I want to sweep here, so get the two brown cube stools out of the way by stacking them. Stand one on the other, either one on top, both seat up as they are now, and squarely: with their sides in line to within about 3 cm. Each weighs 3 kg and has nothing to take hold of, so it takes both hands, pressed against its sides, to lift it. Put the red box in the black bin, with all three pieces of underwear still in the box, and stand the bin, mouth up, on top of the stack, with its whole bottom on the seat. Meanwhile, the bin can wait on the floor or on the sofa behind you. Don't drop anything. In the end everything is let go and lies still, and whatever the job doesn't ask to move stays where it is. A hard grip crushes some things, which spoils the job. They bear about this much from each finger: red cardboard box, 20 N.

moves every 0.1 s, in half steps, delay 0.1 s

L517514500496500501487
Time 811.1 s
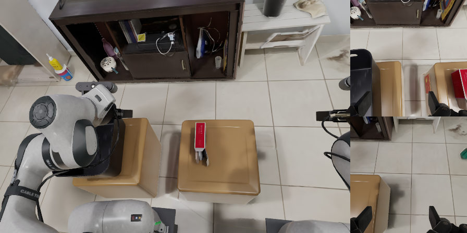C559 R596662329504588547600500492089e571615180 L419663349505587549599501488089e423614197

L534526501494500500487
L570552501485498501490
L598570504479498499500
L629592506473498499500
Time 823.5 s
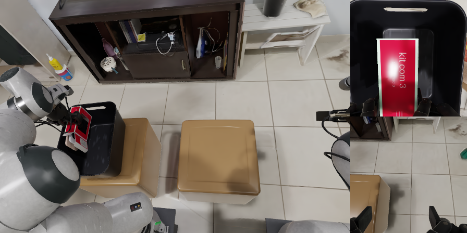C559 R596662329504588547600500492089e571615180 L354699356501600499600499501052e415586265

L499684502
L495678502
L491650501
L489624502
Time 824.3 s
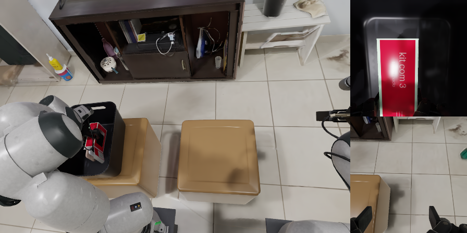C559 R596662329504588547600500492089e571615180 L354735355501600498600499501052e408591285

L499542504
L499542504
L497532503503500503521
L497524501503500503521
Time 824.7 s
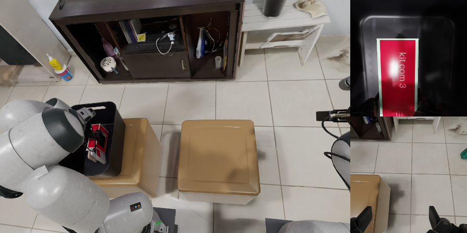C559 R596662329504588547600500492089e571615180 L354740356501600499600499501055e407593289

L496516501503500503518
L496512501503502503508
L496510501
L496510501
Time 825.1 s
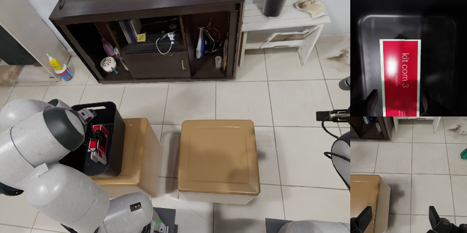C559 R596662329504588547600500492089e571615180 L354740356501600499600499501073e407593290

L498510499
L501510498
L503506497
hold
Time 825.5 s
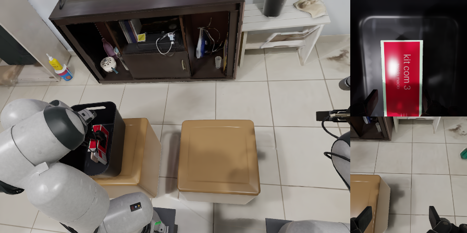C559 R596662329504588547600500492089e571615180 L354742356500600500600500500073e406594290

hold
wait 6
L500476500
L500456500
L500416500
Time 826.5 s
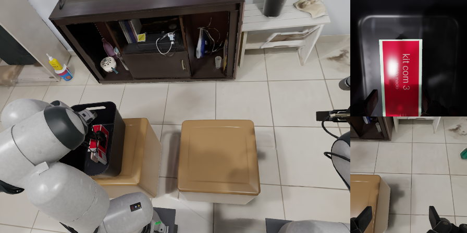C559 R596662329504588547600500492089e571615180 L354741356500600500600500500073e407593289

L502384494
L499346491
L498320489
L464324483495496496495
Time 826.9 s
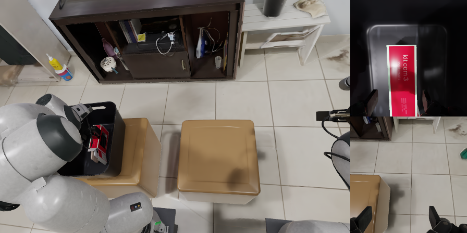C559 R596662329504588547600500492089e571615180 L354727358501600502600499499073e409590281

L429338478495496490495
L380396469493496483488
L344450467493498477491
L340494474492498474488
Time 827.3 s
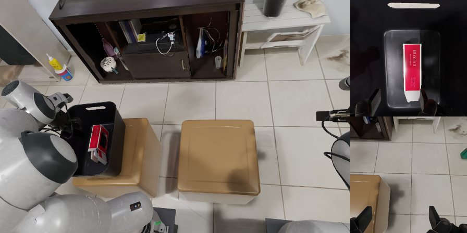C559 R596662329504588547600500492089e571615180 L343703354508600504600492500059e410588271

L346520485490500475494
L375528499488502479493
L402526508489502483500
L437518512491502490500
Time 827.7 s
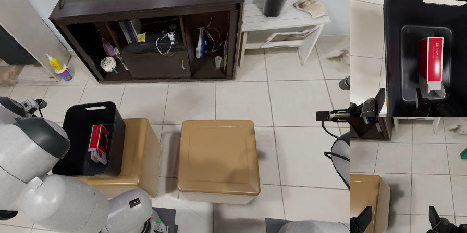C559 R596662329504588547600500492089e571615180 L326704351517598504598483501052e403591280

L461508510492502493500
L480500504493502495500
L487496500493500495500
L491496497495500496500
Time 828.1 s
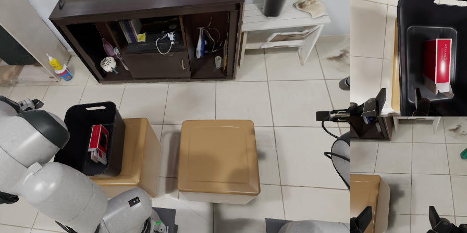C559 R596662329504588547600500492089e571615180 L320706352520598502598480500050e399594287

L491496495495500496500
L491500497
L492502497
L496504501
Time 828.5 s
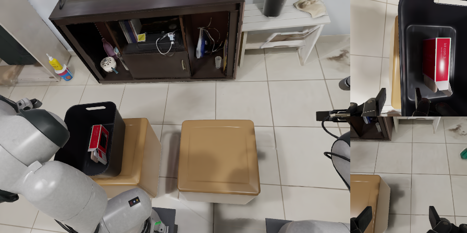C559 R596662329504588547600500492089e571615180 L319705352521598501598479500050e398595288

hold
hold
hold
hold
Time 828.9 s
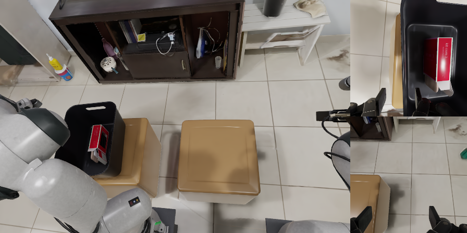C559 R596662329504588547600500492089e571615180 L319706352521598500598479500050e397596289

L503496499
L503496499
L503496499
L503498499
L503498499
L504498499
L504498499
L504498499
L503498499
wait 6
L505518498
L507534498
L508550501
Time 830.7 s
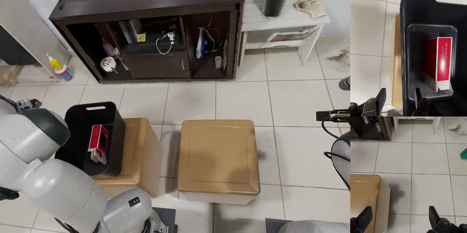C559 R596662329504588547600500492089e571615180 L320707351522598500598478500050e397596289

L505562504
L502570507
L501576509
L499570510
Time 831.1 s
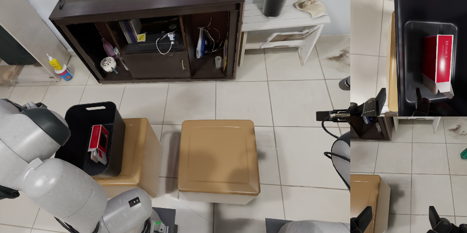C559 R596662329504588547600500492089e571615180 L322713351523597500597477501050e397596289

L497562509
L492544510501500504460
L490528511501500504460
L487518513501500504460
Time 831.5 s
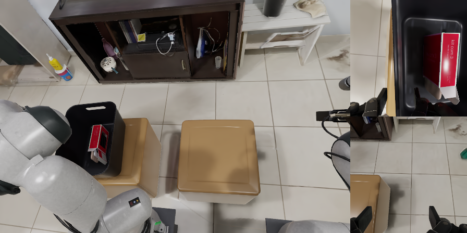C559 R596662329504588547600500492089e571615180 L324720350523597499597477501037e397597291

L487514513501500504464
L487514513501500504474
L487514513501500504484
L488514511501500504494
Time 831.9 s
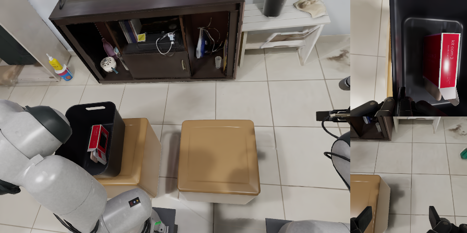C559 R596662329504588547600500492089e571615180 L323720351523597500597477501006e397597292

L491512507
L491512507
L491512507
L491512507
L491512507
L491512507
L491512507
L491512507
L491512507
L491512507
L491512507
L491512507
L491512507
L491512507
L491512507
L491490507
L491470507
L484450503501496503496
L478430497499492502496
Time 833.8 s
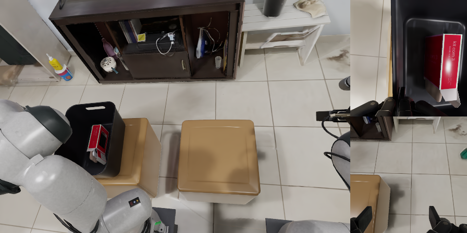C559 R596662329504588547600500492089e571615180 L323720351522598500598478501005e396597292

L461428478499476502496
L449432459498462499496
L432442434497444497496
L420452419498434495496
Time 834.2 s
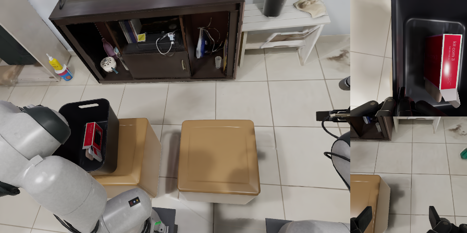C559 R596662329504588547600500492089e571615180 L316716350518598503598481511005e396597290

L414460417500428494496
L410464422502424494496
L408468430502422494496
L404472435502422494496
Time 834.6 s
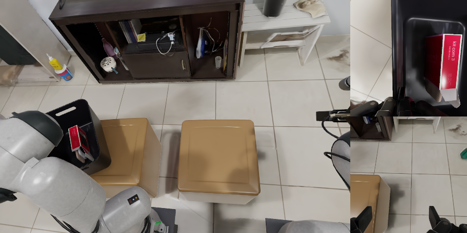C559 R596662329504588547600500492089e571615180 L303714336517598509588481544005e393597288

L401474438502422494496
L396476439501424496496
L394478438501424496496
L394478440503424499496
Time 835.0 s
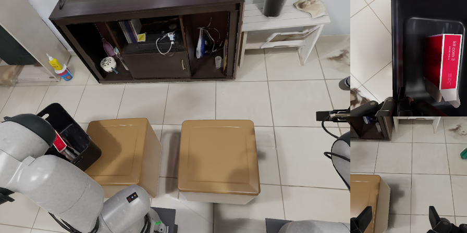C559 R596662329504588547600500492089e571615180 L288713324512598515562481576005e387600287

L395482443503422499496
L398488446503422499496
L402496451503422499496
L406504455503422499496
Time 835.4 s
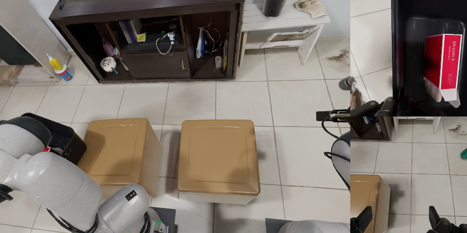C559 R596662329504588547600500492089e571615180 L275715313506598518529481594005e381603288

L412512461504422501496
L417520465504422501496
L416552462504442501496
L413584457504462501496
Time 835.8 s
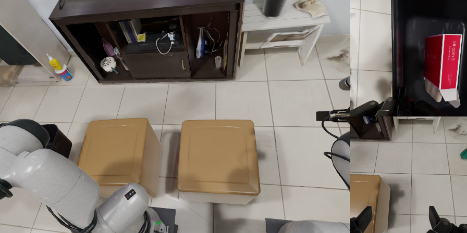C559 R596662329504588547600500492089e571615180 L266722306499598519493481598005e375610290

L421620464504480501496
L430648476504488501496
L445664494504496501496
L458668506
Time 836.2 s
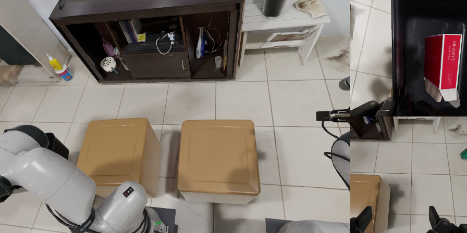C559 R596662329504588547600500492089e571615180 L259745299499598518484482597005e365621293

L463666515505500504496
L464662517507500505496
L462660517507500505496
L461660516509500505496
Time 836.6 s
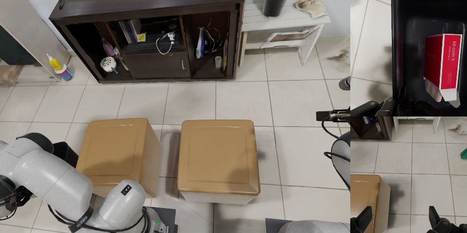C559 R596662329504588547600500492089e571615180 L260771299499599517484483597005e357636295

L457656515509500505496
L455652514508500507496
L454628516508500507496
L454606518508500507496
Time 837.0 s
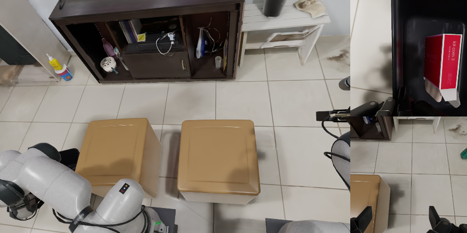C559 R596662329504588547600500492089e571615180 L261797299500599517484483597005e350655294

L453576520509500505496
L452554522511500506496
L452540522511498506496
L455534520511498506496
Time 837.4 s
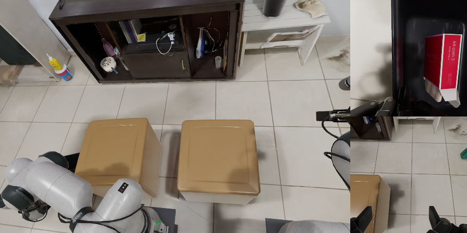C559 R596662329504588547600500492089e571615180 L260814299500599517485483598005e348670291

L457526519509496505496
L460518518509496505496
L462512517507496505496
L469512517507496505496
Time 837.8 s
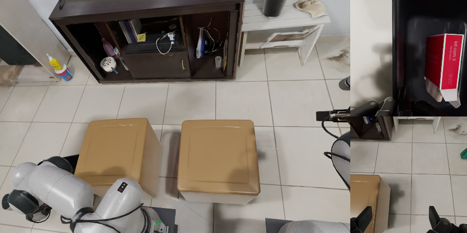C559 R596662329504588547600500492089e571615180 L258819299499598518486482597005e348676289

L473508516506496502496
L478504516506496502496
L480504516506496502496
L482504515506496502496
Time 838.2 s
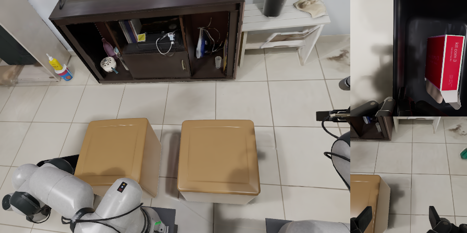C559 R596662329504588547600500492089e571615180 L257820299498598518486482597005e348678289

L483504513506496502496
L483504513506496502496
L485504514504496501496
L488504511
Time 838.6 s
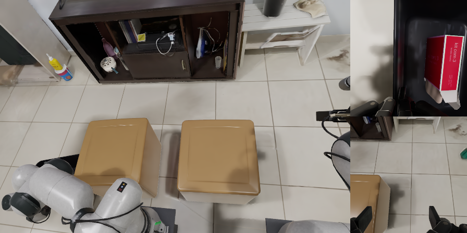C559 R596662329504588547600500492089e571615180 L256820300497598520486480597005e348679288

L494504506
L499504504
hold
hold
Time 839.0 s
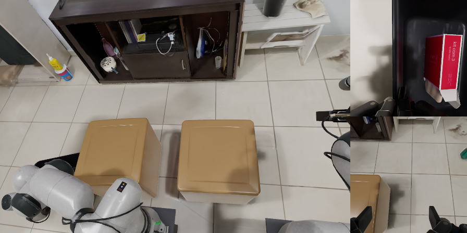C559 R596662329504588547600500492089e571615180 L255820301497598520485480597005e348680288

hold
L502504501501500498540
L502504501501500498540
L500504500501500498540
L502500494500500500533
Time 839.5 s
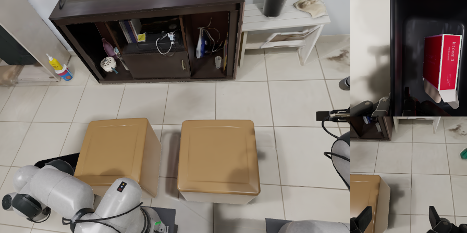C559 R596662329504588547600500492089e571615180 L255821302497598521484479596027e348681287

L500496494498502499523
L500492494498502499513
L501492496
L503494497
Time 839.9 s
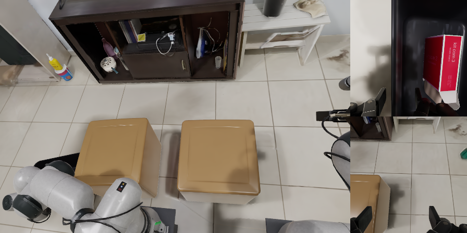C559 R596662329504588547600500492089e571615180 L255821302496598521484479596050e348681287

L504494495
L504494495
L503494497
L503494497
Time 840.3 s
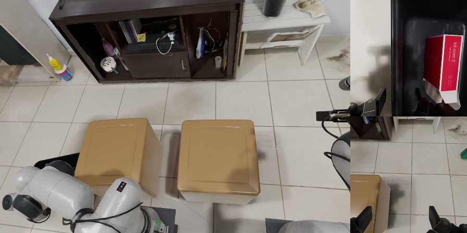C559 R596662329504588547600500492089e571615180 L255821301496598521485479597050e348681287

L503494497
L505496498
L507474492
L508454488
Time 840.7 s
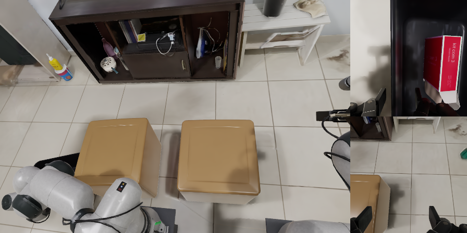C559 R596662329504588547600500492089e571615180 L254821301496598521485479597050e347680287

L518412489
L529378491
L567360521494508498500
L603352550488514498500
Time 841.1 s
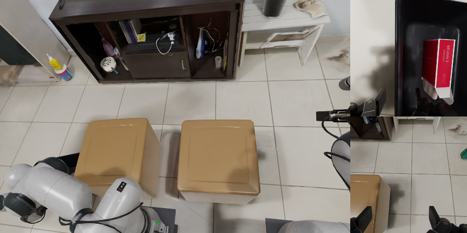C559 R596662329504588547600500492089e571615180 L254810300496598521484479596050e348670289

L638360579482518496539
L656370594477518498539
L660378593477516500536
L657382586477514500526
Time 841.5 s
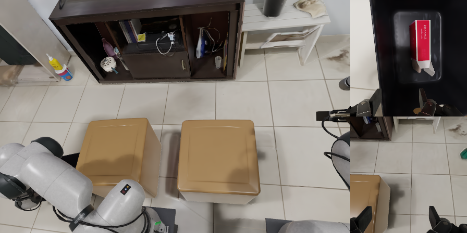C559 R596662329504588547600500492089e571615180 L268791313500599515493485599068e356648300

L645388576478514501516
L631392567480512504507
L610410549484510505500
L596428535488508504500
